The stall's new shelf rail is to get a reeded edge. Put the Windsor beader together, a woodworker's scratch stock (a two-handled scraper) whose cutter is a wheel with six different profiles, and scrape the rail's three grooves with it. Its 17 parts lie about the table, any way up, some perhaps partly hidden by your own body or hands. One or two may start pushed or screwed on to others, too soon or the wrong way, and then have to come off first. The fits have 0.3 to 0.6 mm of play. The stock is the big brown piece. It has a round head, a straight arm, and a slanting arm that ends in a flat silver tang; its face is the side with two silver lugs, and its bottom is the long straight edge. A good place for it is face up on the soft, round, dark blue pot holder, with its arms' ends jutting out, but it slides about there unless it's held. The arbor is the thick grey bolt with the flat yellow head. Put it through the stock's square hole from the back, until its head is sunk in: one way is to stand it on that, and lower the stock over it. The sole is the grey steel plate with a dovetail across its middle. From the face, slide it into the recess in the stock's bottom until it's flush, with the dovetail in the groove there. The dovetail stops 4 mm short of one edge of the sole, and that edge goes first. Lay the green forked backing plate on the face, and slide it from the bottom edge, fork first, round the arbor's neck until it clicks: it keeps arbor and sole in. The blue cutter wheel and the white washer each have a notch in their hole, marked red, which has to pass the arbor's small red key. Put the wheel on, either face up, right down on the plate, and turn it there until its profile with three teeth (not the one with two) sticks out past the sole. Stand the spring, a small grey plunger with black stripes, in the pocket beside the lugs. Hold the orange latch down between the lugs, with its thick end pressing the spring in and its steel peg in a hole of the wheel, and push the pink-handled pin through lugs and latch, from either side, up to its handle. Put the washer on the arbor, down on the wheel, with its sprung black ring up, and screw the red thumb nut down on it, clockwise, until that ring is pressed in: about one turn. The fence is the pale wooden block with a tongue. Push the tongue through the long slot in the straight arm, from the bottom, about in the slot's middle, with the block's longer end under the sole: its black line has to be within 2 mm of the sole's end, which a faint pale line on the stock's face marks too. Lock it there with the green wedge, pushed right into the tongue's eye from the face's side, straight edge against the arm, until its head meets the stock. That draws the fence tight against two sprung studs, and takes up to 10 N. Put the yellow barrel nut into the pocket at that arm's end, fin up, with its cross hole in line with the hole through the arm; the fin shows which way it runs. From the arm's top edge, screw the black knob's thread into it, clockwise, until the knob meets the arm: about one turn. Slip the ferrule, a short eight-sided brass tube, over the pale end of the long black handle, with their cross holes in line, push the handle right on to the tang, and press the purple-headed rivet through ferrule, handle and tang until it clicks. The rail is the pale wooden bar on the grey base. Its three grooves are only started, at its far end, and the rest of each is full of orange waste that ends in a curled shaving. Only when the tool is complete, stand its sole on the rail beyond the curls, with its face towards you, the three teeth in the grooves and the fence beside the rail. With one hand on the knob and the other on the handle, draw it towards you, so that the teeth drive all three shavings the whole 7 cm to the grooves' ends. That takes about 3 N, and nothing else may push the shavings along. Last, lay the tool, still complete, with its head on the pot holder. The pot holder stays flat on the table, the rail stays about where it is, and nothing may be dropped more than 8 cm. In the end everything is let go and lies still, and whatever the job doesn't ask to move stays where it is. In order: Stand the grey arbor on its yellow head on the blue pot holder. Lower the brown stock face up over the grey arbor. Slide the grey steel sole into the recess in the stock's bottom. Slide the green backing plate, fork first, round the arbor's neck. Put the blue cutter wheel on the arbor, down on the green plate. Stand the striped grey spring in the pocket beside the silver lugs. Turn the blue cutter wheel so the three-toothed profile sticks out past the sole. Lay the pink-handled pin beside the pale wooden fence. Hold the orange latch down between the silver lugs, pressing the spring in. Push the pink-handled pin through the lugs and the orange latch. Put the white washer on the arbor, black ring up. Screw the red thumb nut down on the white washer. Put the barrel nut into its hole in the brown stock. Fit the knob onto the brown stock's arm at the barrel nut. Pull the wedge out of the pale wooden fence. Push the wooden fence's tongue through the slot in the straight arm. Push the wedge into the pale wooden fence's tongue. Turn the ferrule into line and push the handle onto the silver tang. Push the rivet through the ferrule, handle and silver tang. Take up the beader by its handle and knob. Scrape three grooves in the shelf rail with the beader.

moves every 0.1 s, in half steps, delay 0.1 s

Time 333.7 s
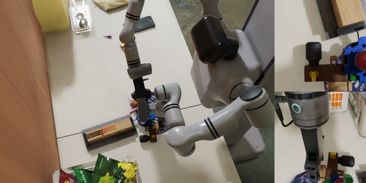C563 R511821398521573435403506476005e507721483 L527830382500600503493497600051e538738328

R519508487489508511496 L496486494514530505500
R522506494494504504496 L491484493517530507469
R506502500 L491484491517528507469
R496500500 L493482492517530509480
L493484492517530509495
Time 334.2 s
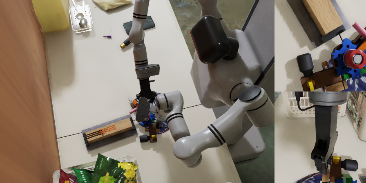C563 R514822396515571431402501479005e509724488 L525826381496598517524484596021e542734318

L493484492517530511500
L491484493515528511500
L493484492515528511500
L492482495515530513500
L493484490515528515500
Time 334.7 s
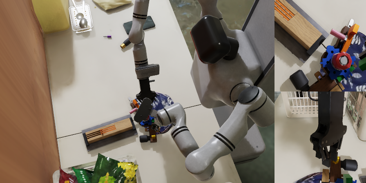C563 R514822396515571431402501479005e509724488 L523822380493594533554476581020e550732308

L493484492515526515500
L495484492515526515500
L493482492515526517500
L493484490515526517500
L493486490513526517500
